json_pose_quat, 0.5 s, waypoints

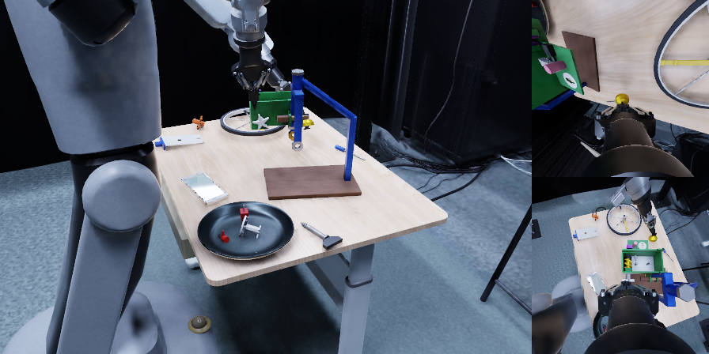R 348 89 224, 13 21 -97, 95 -29 6, 0. L 575 268 98, 47 -47 -75, 17 88 -45, 7. Camera -24 -905 628, 33 81 -49, 93 -38 -1
{"right": {"position": [0.348, 0.089, 0.224], "rotation": [0.047, -0.796, -0.593, -0.117], "gripper": 0.000}, "left": {"position": [0.575, 0.268, 0.098], "rotation": [0.255, 0.021, 0.934, -0.249], "gripper": 0.007}}

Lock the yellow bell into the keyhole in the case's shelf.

{"right": {"position": [0.329, 0.022, 0.224], "rotation": [-0.069, -0.780, -0.598, -0.172]}, "left": {"position": [0.551, 0.253, 0.166], "rotation": [0.251, 0.207, 0.910, -0.259], "gripper": 0.000}}
